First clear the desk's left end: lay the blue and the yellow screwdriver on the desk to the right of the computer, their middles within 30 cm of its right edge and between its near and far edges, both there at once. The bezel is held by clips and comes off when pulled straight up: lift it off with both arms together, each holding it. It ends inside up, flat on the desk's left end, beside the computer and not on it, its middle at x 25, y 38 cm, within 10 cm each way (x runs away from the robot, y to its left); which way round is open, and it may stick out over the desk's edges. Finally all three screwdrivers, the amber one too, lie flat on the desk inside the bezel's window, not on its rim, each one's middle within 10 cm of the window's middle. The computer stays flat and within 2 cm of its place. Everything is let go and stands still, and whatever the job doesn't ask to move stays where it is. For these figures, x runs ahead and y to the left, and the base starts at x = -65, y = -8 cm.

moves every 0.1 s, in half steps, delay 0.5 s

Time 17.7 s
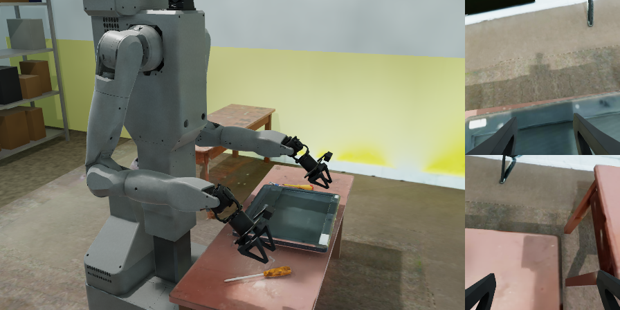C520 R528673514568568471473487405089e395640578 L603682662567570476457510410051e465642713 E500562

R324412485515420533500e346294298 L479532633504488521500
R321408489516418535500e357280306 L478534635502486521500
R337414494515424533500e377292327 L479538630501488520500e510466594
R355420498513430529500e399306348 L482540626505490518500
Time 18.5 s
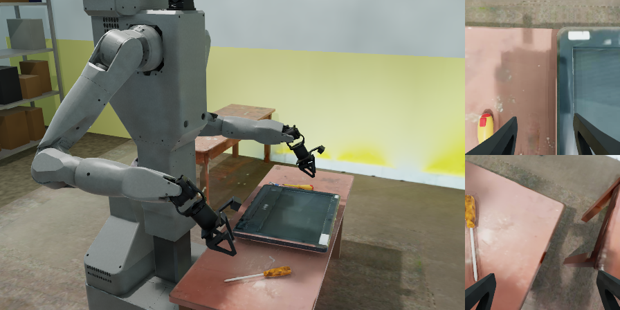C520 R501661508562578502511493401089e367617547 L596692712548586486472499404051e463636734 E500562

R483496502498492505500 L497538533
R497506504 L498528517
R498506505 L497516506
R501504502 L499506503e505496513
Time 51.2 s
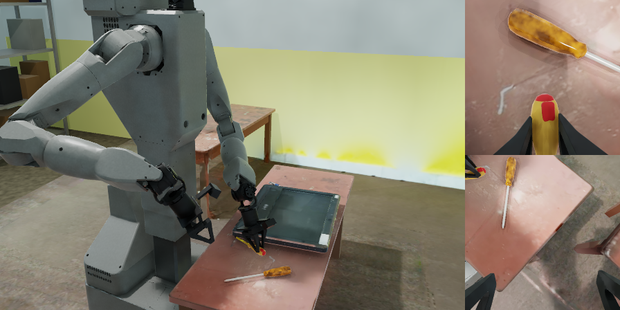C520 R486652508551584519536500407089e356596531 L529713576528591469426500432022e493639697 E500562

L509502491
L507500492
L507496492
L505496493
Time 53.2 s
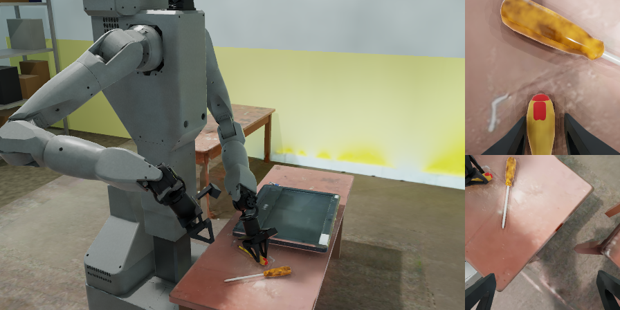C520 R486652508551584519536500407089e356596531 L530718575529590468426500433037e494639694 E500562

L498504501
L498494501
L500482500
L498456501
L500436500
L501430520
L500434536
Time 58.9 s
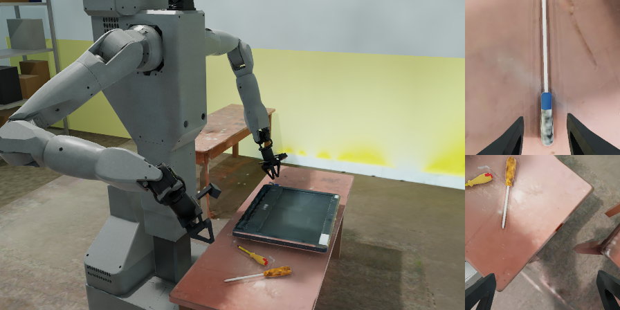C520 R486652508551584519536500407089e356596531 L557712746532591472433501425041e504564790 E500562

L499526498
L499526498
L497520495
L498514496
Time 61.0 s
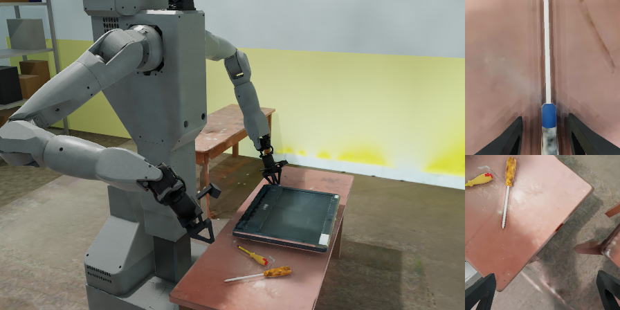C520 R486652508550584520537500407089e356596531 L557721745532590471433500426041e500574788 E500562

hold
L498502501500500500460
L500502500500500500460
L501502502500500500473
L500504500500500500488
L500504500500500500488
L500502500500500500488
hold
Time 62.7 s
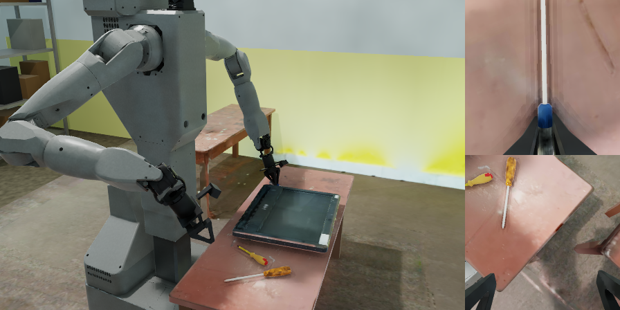C520 R486652508550584520537500407089e356596531 L558720745532590471434500425013e501572788 E500562

L501432441499510498490
L497452416500512500490
L496480383500512500490
L494494357498514501490
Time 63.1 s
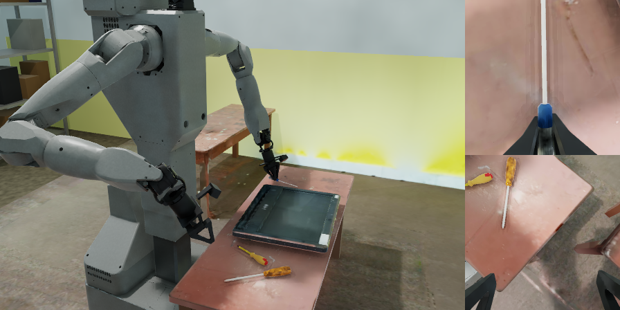C520 R486652508550584520537500407089e356596531 L557709744532591472434500425013e505562790 E500562

L496502344496514500490
L496502340493514499490
L497502342495514498490
L500500343496514500490
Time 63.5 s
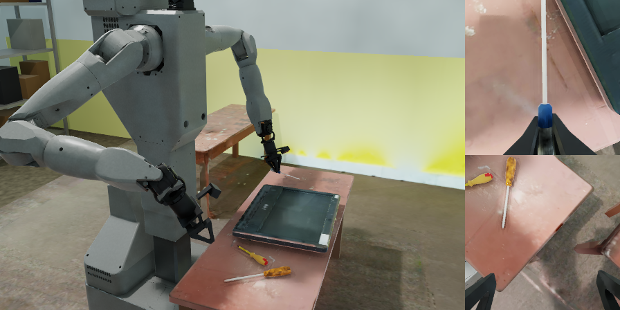C520 R486652508551584520537500407089e356596531 L557698731530591472429502430013e508556789 E500562

L502498346496514500490
L504496394495508498490e483582468
L503496397495508498490e485582463
L492506437
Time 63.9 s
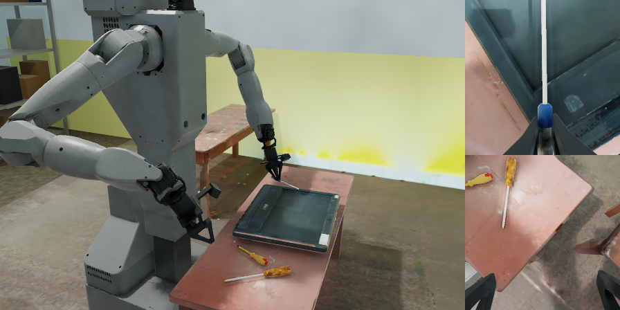C520 R486652508551584520537500407089e356596531 L555698703526591469422501437013e505571786 E500562

L491508408498508501490
L496502374497512499490
L504496343496514497490
L504492329493514499490
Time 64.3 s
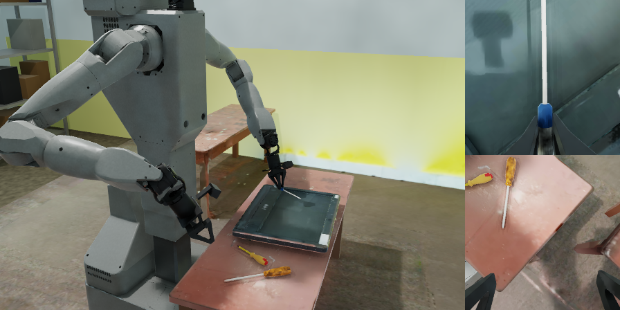C520 R486652508551584519536500407089e356596531 L557696680525590465417502444013e503588779 E500562

L504492334496514500490
L507494339497514499490
L507492339496516497490
L505490335495516498490e551552381
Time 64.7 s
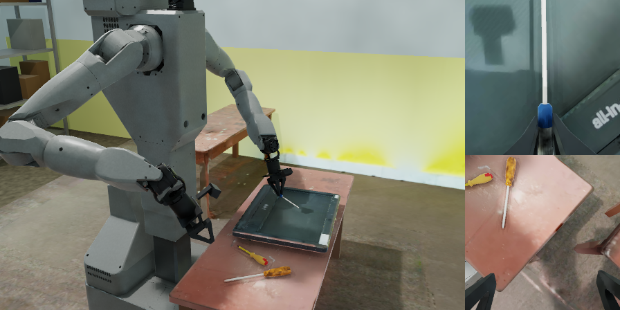C520 R486652508551584519536500407089e356596531 L554699661522591465414502450013e503601769 E500562

L504490338495514498490e554540378
L507490334497514499490e556534370
L512490332498516496490e554530360
L507484321496518497490e552522352
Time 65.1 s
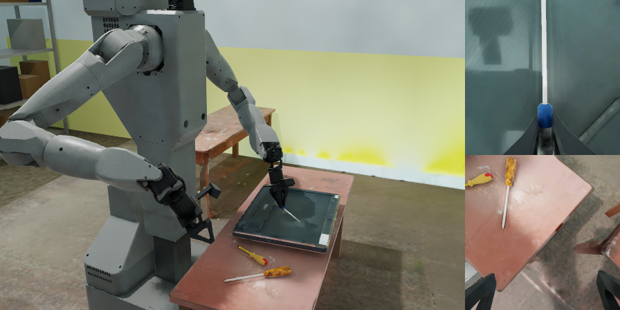C520 R486652508551584519536500407089e356596531 L553699633518591463409501459013e508616750 E500562

L503484323496518497490
L501486328496516497490
L502488334497516499490
L501492337497516499490e540480347
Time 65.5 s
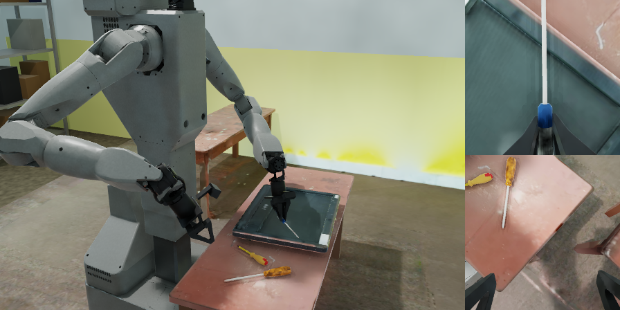C520 R486652508551584519536500407089e356596531 L553700607514591462405501468013e516622728 E500562

L502496343497514499490e534474347
L506498346496512497490e520470348
L504514365496508497490e503476357
L500530383496506497490e488480367
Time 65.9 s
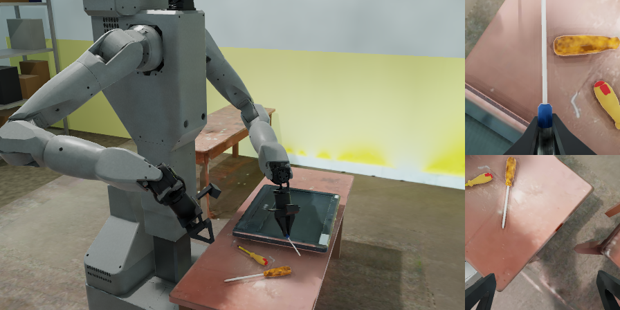C520 R486652508551584519536500407089e356596531 L552699577509591459402500479013e523624702 E500562

L495546412
L494554436
L491552457
L494548471
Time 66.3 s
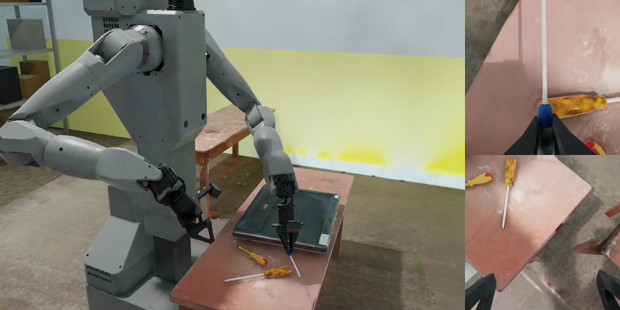C520 R486652508551584519536500407089e356596531 L553701553507591458401501486013e526620678 E500562

L499534485
L502526490
L498516492
L500514496
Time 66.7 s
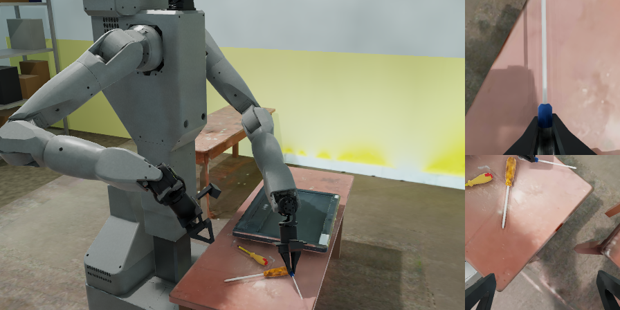C520 R486652508551584519536500407089e356596531 L551711540506590458401500487013e522618660 E500562

L497508495
L495504491
L494502492
L495502496
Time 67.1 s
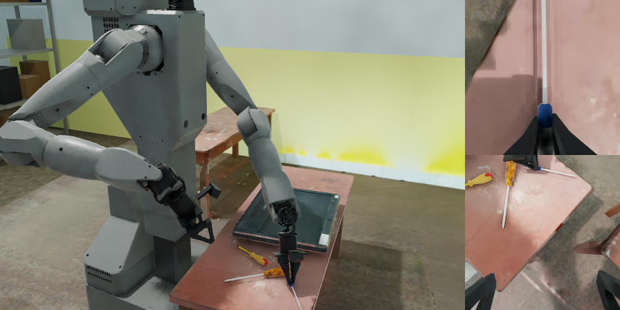C520 R486652508551584519536500407089e356596531 L552718539506591458401501486013e518618654 E500562

L498502496
L498502496
L498502496
L498502496
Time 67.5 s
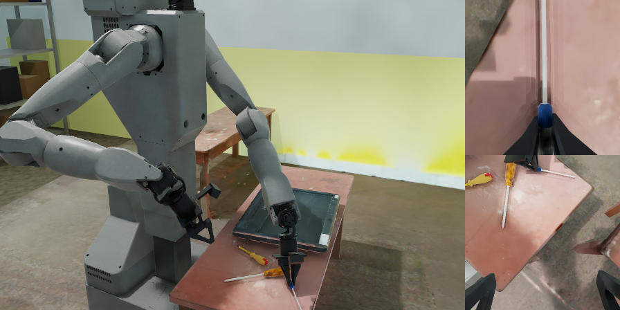C520 R486652508551584519536500407089e356596531 L552718539506591458401500487013e517617652 E500562

hold
hold
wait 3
R500502500500500500474 L500502500500500500517
R500502500500500500474 L500502500500502500517
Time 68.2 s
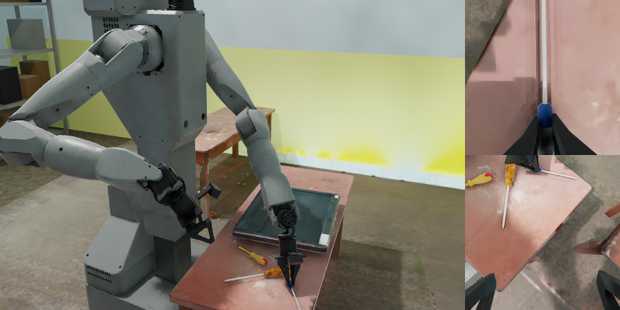C520 R486652508551584519536500407089e356596531 L551718538506590458401501487013e517617652 E500562

R500502500500500500486 L500502500500500500515
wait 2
L499504503
L501504502
L501504502
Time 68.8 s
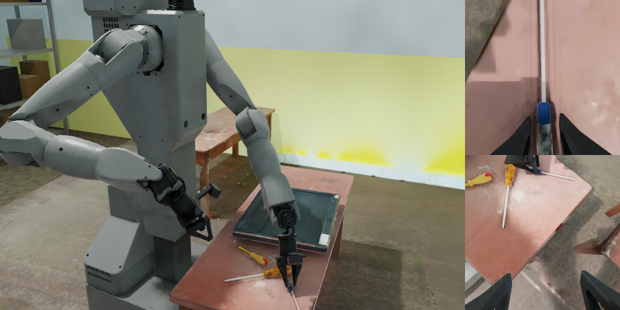C520 R486652508551584519536500407061e356596531 L551718538506590458401500488027e517617652 E500562

hold
L500494504
L500482504
L502458512
L507444523
L511432539
L514432553503496501500
L517448581503488501500
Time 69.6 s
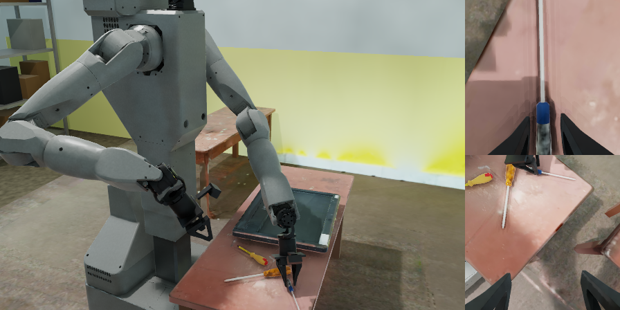C520 R486652508551584519536500407061e356596531 L550716538506590457401501488028e519617655 E500562

Re500492491 L517468599502484504500
Re500492491 L509500630505480504500e508522629
R499504498 L507520649507476505500e500522635
R506510511501502502500 L511518656507474505500
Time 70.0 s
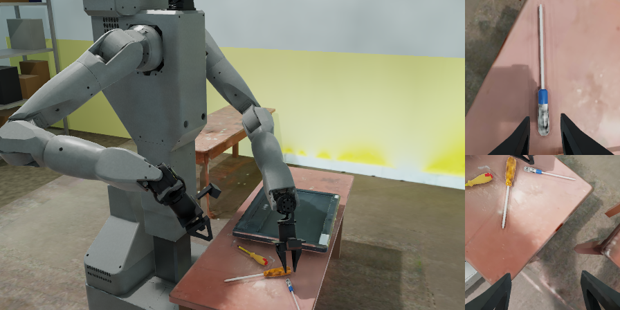C520 R486652508551584519537500407061e356596530 L551702543506590458401501487028e525618667 E500562

R512514523501504502500 L517516660505474504500
R524524551500510504500 L513516655505474504500
R536528565500514504500 L507520654505474506500e485494627
R551536591501518506500 L501520650505474506500e489482623
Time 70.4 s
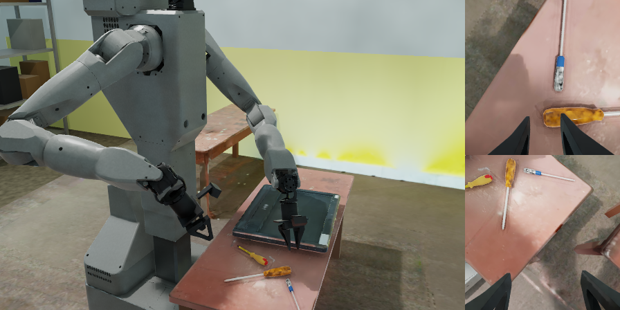C520 R487652508551584519536500407061e356596530 L555695562511591460403500474028e527621688 E500562

R559542600500522509500e549584547 L511512652505474504500
R565542608502524508500e558508463 L525504654505472502500
R565538608501522506500 L517512655506474503500
R559544600496524513500e589456398 L506516650505476506500e490454611
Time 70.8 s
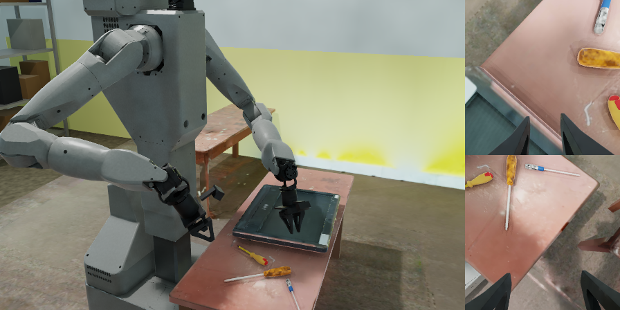C520 R489657517548586517531502405061e359601533 L559696591516592465410499456028e523622712 E500562

R566552606492532515500e613492426 L503516649505476504500e494444607
R572566634497536520500e635528460 L514508653506474503500
R574582664499538523500e647570505 L527500657505472502500
R582586676498542526500e656602545 L520508656505472502500
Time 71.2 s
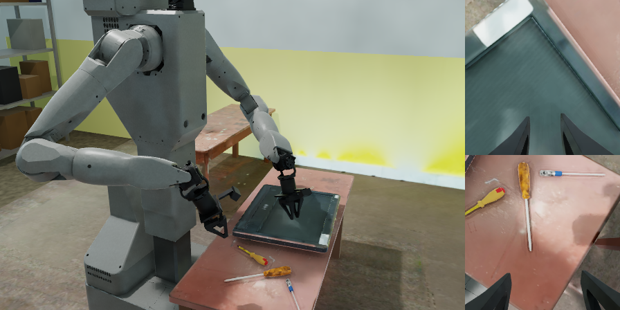C520 R499666539546588514518507402061e367610536 L564695618521593470420498440028e521617734 E500562

R588592691497542529500e664626586 L511512652506474503500
R594590704499542528500e670638619 L506512650507474505500
R599586712499540528500e668624659 L507508649506474503500
R597588713498538526500e640622749 L515506650505474502500
